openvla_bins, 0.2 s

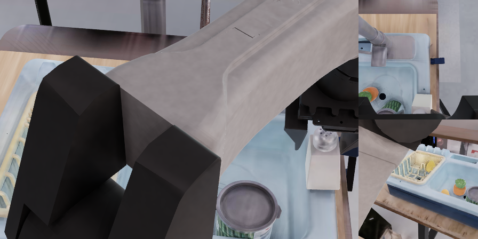R 146 25 594, 2 29 96, 100 9 -4, 43. Camera 603, 0 -66 -75

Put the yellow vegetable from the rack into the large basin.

119 110 108 133 141 138 147
